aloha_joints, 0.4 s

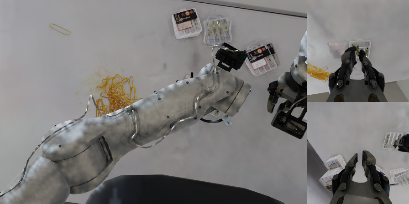R joints 21 -60 -57 -72 -117 -32 -60, 391 -266 90, -36 12 -93, 31 95 0, 13. L joints 35 -105 -24 -51 49 34 -73, 411 -115 30, 16 -7 -98, -38 -92 0, 7. Camera 189 15 1028, 18 3 -98, 14 -99 0
[0.614, -1.829, -0.424, -0.890, 0.858, 0.598, -1.278, 0.06, 0.361, -1.043, -0.998, -1.254, -2.041, -0.550, -1.052, 0.11]

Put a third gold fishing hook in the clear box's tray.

[0.625, -1.831, -0.422, -0.876, 0.856, 0.591, -1.257, 0.00, 0.361, -1.043, -0.998, -1.254, -2.041, -0.550, -1.052, 0.11]
